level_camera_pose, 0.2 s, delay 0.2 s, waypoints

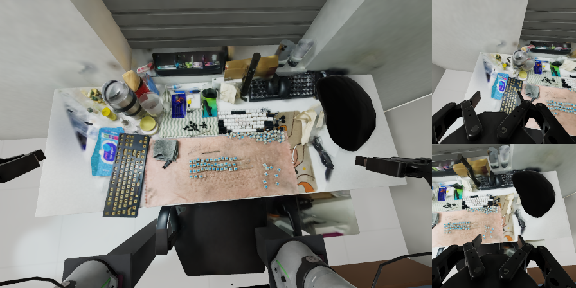R 403 366 43, -1 96 29, 100 1 -2, 88. L -409 352 43, -13 85 50, 98 3 20, 88. Camera 714, 4 98 21, 100 -4 0
R601591261499596529600501498088 L398588261487585550598503520088

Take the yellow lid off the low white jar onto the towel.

R609609259501597524600500497088 L411603270486585550597501524088
